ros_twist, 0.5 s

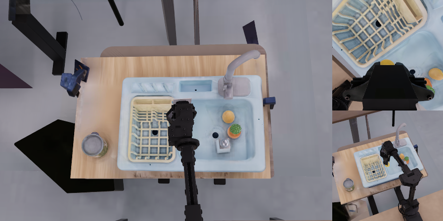R 295 31 137, -10 7 -99, 76 -64 -12, 26. Camera 147 -4 959, 24 9 -97, -1 -100 -9

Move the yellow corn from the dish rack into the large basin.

twist: {linear: {x: 0.000, y: -0.076, z: -0.052}, angular: {x: -0.02, y: 0.04, z: -0.32}}
gripper: {position: 0.000}
